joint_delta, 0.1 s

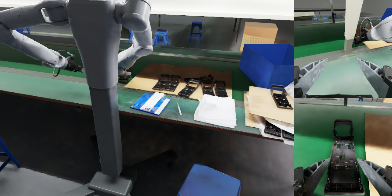R joints -41 -95 -21 -45 102 -7 -39, 495 101 13, 70 16 -69, 21 -98 -1, 75. L joints 165 -36 -106 -120 -43 -7 4, 248 304 146, 78 -21 -59, -26 -97 0, 83. Camera -923 -519 723, 83 25 -50, 29 -96 0

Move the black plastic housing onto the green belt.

R488487497533497500517494
